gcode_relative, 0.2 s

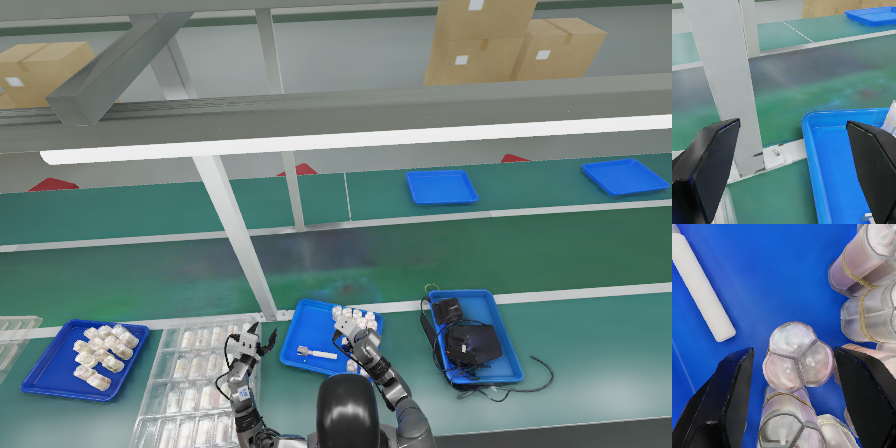R 326 -16 66, 31 38 -87, 77 -64 -1, 44. L 345 244 179, 93 -35 -14, -36 -93 -3, 61. Camera -73 20 1116, 67 -2 -74, -6 -100 -3

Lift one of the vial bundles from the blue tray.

T1 G91 G1 X-0.3 Y-0.4 Z-6.4 A0.0 B0.0 C0.0 S40.7
T2 G91 G1 X0.0 Y0.0 Z0.0 A0.0 B0.0 C0.0 S59.6
